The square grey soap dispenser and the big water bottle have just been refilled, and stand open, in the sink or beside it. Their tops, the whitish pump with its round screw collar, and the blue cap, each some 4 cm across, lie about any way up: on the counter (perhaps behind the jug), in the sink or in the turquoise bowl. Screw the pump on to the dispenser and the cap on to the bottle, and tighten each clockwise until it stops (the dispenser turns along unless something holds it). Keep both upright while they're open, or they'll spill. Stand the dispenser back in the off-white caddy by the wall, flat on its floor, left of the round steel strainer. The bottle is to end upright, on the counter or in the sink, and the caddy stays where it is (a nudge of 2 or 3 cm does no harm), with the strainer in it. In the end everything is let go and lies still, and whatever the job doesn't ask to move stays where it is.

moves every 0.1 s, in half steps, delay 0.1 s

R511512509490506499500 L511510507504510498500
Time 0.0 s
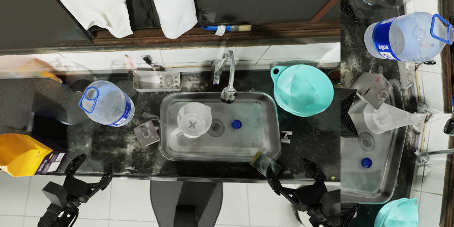C577 R584671244481558579597496526106e577630115 L419669244526557578596498471105e420629114

R524524517480510500500 L520518514507520493500
R536526534471514497488e595568602 L528534519511530491500e438488519
R547534541465518496488e602586651 L533540524515538488500e425498533
R554532548465518496482 L539550520511540487500
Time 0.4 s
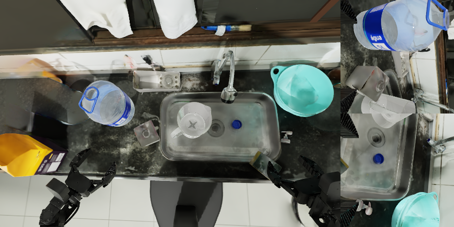C577 R591680246489576564599502515099e590637129 L426674249546547575587496450105e413630119

R552530552466520498487 L535546526513538488500
R562540545459522497485e635448641 L538540528515540488500
R572550544449524498490e649398639 L536542528515540488500
R580556543441528497486e652358647 L536542530515538488500
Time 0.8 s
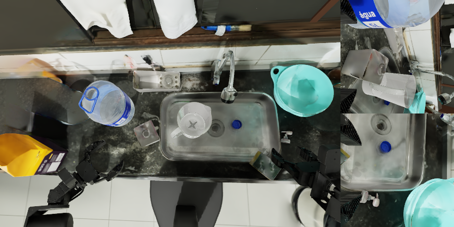C577 R595686254493586551600504506081e609635155 L434682253570535562568495427105e403637132

R591564538437532495490e632336660 L536542532515538488500
R586564530441530493485e589342655 L536540532517540488500
R562540513467516490489 L519524522509522493500
R546534515471514493493 L521524524509522493500
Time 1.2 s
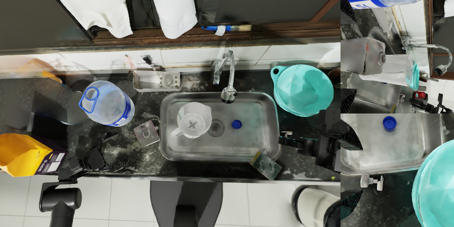C577 R608696260501598519599501488065e627614178 L440689258585524546548499412105e399646148

R526522515482510498500 L516516512507518495500
R518508516492506499500e492510535 L506508513
R503498510
hold
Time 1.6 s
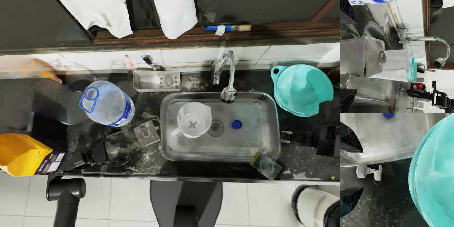C577 R612699261502599511599499483063e626613187 L442690260589520540541500409105e400649155

hold
hold
R500508502488502501500 L515504506
R502518504478502505500 L530508513
R499534512477504507500 L551510520
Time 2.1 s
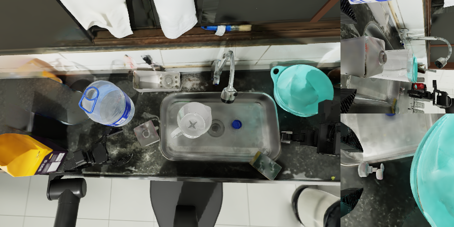C577 R612701260501600502598499483063e624616192 L445692261589521540541501409105e401650156

R502544514476504505500 L561510525
R497548508484502504500 L559508523
R497544508e487504526 L553506522
R498536502e501494506 L542506517
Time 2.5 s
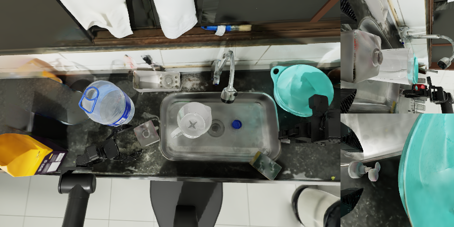C577 R611711262498600491598501480063e618622203 L456694266589521540541501409105e404653159

R504530498 L534504514
R500516500500500498460 L517502508500498498460
R496506500500500500460 L506500503500498498460
R500502500500500500460 L502500500500498500460
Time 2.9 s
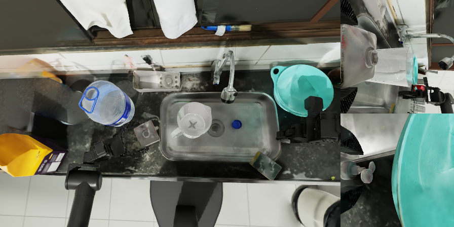C577 R612714262499600491598499481035e617622204 L460695268589520541541501409086e406655160

R500502500500500500465 L500500500500500500460
R500500500500500500470 L500500498500500500460
R500500498500500500470 L500500500498500500460
R500500498500500500470 L500500500500500500460
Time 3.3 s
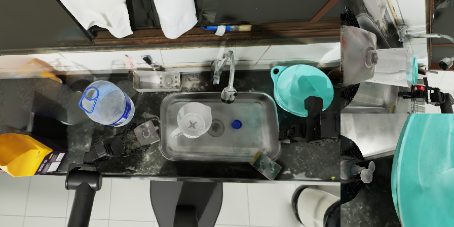C577 R612714262499600491598500481032e618622204 L460695268589521541542500409080e406655160

R498476498 L500494500
R496452498502498502490 L500488500
R467430496511488509490 L502476498
R437416491520480516490e546436442 L502466500
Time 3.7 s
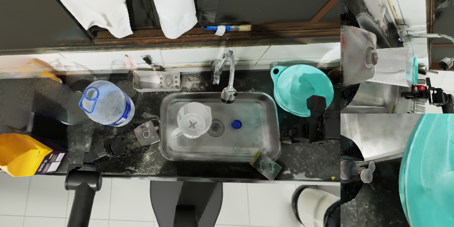C577 R609706261496600494599503483032e621617199 L460693267589521541542500409080e405654159

R399434482529468525490e548430426 L504464498502502500490
R378454474536460530490 L504466496
R363464466536456532490 L509468489500506500490
R365462462536456530490 L512468484500508500490
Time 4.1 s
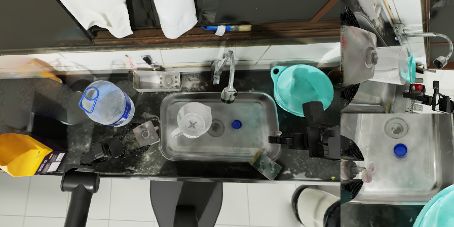C577 R585694260472595517596526511032e628601188 L461688266590521539540500408080e403653158

R362464458534456530490 L516474480502510500490
R365470451532454530490 L519480476502512500490
R365470451532456532490 L523488471502514498490
R364466458532460532490 L527492469502514498490
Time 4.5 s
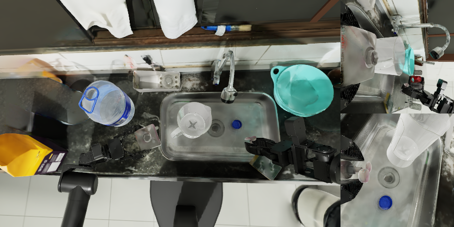C577 R556686254445579527578538549032e630584183 L465684261593521532532500405080e402651157

R361462464532460534490 L525498469500514500490
R359460468534460536490 L524500467500514500490
R362460470534460536490 L525500469502514500490
R361460468532460536490 L526502467502516500490
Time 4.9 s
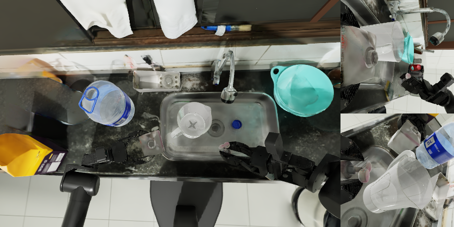C577 R528678248420555524549536579032e630595182 L469685254595521523523500403080e401651157

R362458472535462538490 L525502469500516500490
R362458474535462538490 L525502471500514500490
R362458476534462536490e430672490 L525502471502514500490
R363454480536462536490e409666499 L525502469502514500490
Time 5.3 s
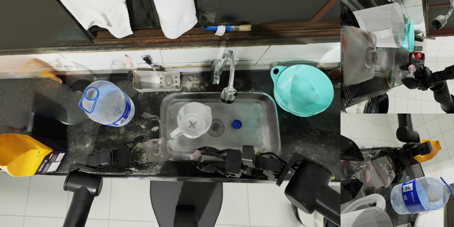C577 R500670241404528508514521597032e621623183 L474687247597521512513500401080e401651157

R367458483535464538490 L525502471502514500490
R371464481534462536490 L525502471502514500490
R420506489521478522490 L525500471500514498490
R468542500507494509490 L523502469500514498490
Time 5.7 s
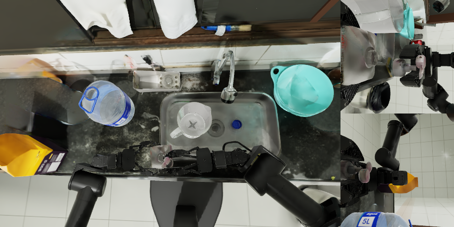C577 R476664237401506489488499599032e604647185 L479688241598521503503500400080e401651158

R494540503 L514500482502508500490
R498512498 L505498495
L502494502
L500494502
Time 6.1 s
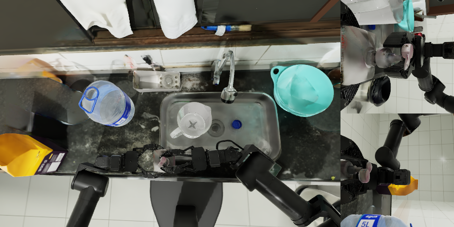C577 R476669238401506488488499599032e600650186 L481688239598521500500500400080e401652158

L500496502
hold
L500496502
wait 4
R498500500499500510490
R498500500500500520490
R498510502497502512490
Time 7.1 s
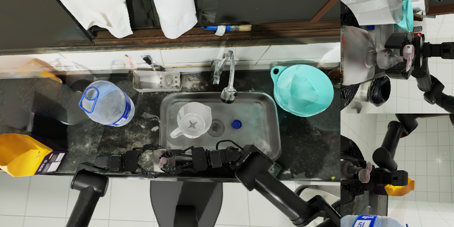C577 R476668237401498488488497599032e599651185 L481688239598521500500500400080e401652158

R498512502
R498512502
R498518500
R498522498
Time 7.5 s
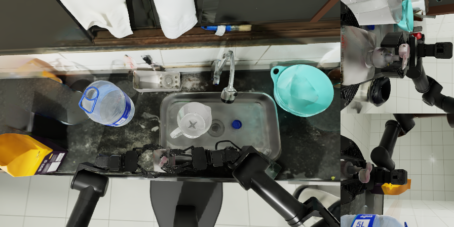C577 R476671238401497489489498599032e596653184 L481688239598521500500500400080e401652158

R498522498
R498522500500508500490
R498524500500516498490
R500520500498510498490
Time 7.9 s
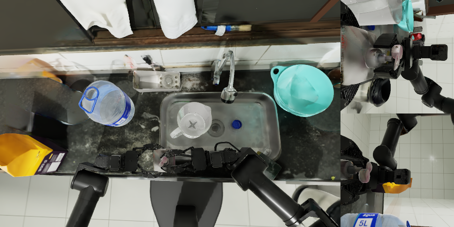C577 R475674238400497494494497600032e595654183 L481688239598521500500500400080e401652158

R502508500
R502508502
R502508502
R502508502
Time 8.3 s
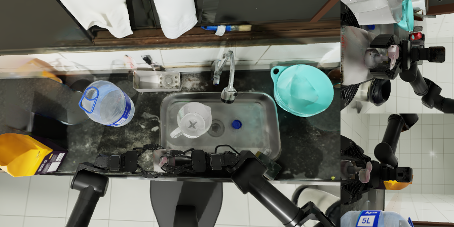C577 R475674238400496495495497600032e595654180 L481688239598521499499500400080e402651156

R502508502
R502508502
R502508502
R500510502500506498490 L500500500500488500490
R500510502500512500490 L500498500500476500490
R500510496498518500490 L500498496500464498490
R502510496498524498490 L500498496500456498490
R501510494498524498490 L501498494500454498490
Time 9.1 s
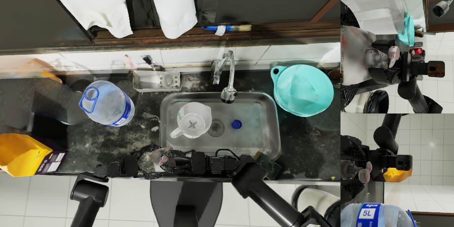C577 R475674239400495508509497600032e596654176 L480688240595521524524501403080e406648145

R501508494498524500490 L499496494500454498490
R501506494498524498490 L499496494500452498490
R501508494498524498490 L499496494500452498490
R501506494498522500490 L499496494500452498490
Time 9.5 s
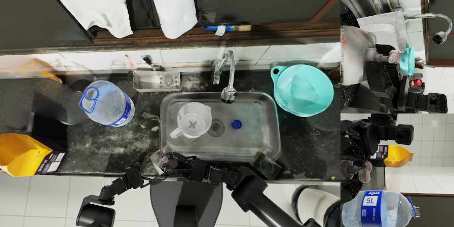C577 R475675239404495526526497596032e597653167 L480688240581520555556501417080e416642128

R502502496498524500490 L500496496500452498490e542458443
R502502498498524498490 L500494498500452498490e531460454
R502504496498524500490 L500496496500452500490
R502502498498524500490e478500446 L500498498502450498490
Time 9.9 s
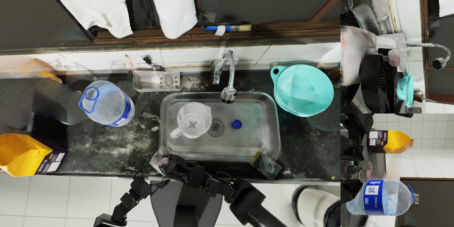C577 R476674240410495543543497590032e595652159 L479688240557520580581502442080e426635117

R502500498498526500490e476498446 L500498498502452498490e549478474
R502498498496520500490 L502498498500466498490e509488491
R500494496496512500490 L502498496500478498490
R500494498 L502498498500490498490
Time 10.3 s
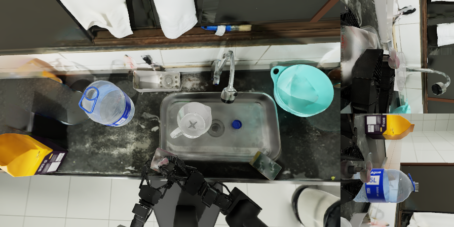C577 R476674240416496555555498584033e592652152 L479688240535519592594501465080e434632113

Le492500501
Le486502504
hold
hold
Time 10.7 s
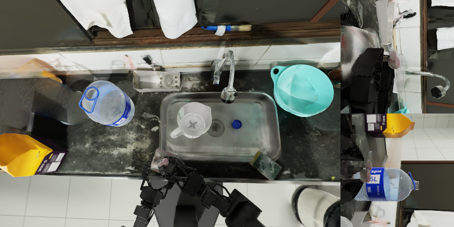C577 R476674240417497555555498583032e592652151 L479688240534519592594500466080e433632113

hold
R498498500500500502531
R498498500500500502531
R500500500500500500527
R500502500500500500512
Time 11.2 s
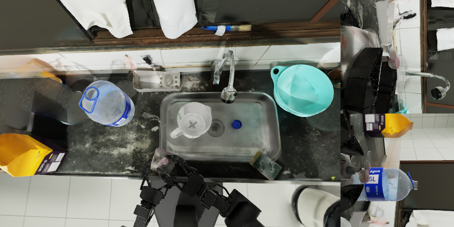C577 R476673240417496555555499583059e592652151 L478688240533519592594500466080e433632113

hold
hold
hold
hold
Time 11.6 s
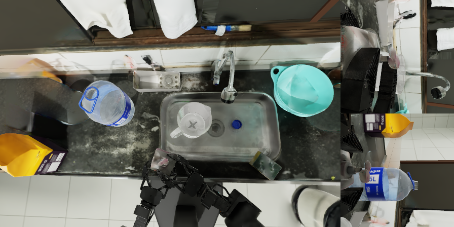C577 R476674240417496555555499583062e594650151 L479688240533519592594500466080e432632114

R519494488 L485500512
R538488477 L470500522
R569492470497500494500 L448494552500496502490e443526529
R589492469495500493500 L438490574500494502490e432534542
R601520506486502480500 L454470606504488502490
